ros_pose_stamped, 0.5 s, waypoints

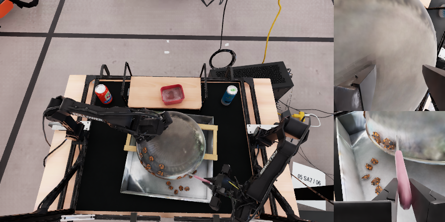R -217 -164 122, 32 80 -51, 89 -43 -12, 11. L -17 24 206, 25 -52 -82, 35 -74 57, 49. Camera -294 -9 1026, 40 2 -91, 3 -100 -1
right_pose: {position: {x: -0.2169, y: -0.1636, z: 0.1219}, orientation: {x: -0.750, y: -0.437, z: -0.391, w: 0.306}}
right_gripper: {position: 0.0112}
left_pose: {position: {x: -0.0173, y: 0.0239, z: 0.2063}, orientation: {x: 0.931, y: 0.208, z: 0.068, w: 0.292}}
left_gripper: {position: 0.0488}

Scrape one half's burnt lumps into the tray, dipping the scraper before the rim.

right_pose: {position: {x: -0.2245, y: -0.1447, z: 0.1215}, orientation: {x: -0.753, y: -0.431, z: -0.392, w: 0.305}}
right_gripper: {position: 0.0000}
left_pose: {position: {x: -0.0172, y: 0.0240, z: 0.2032}, orientation: {x: 0.934, y: 0.207, z: 0.068, w: 0.282}}
left_gripper: {position: 0.0497}
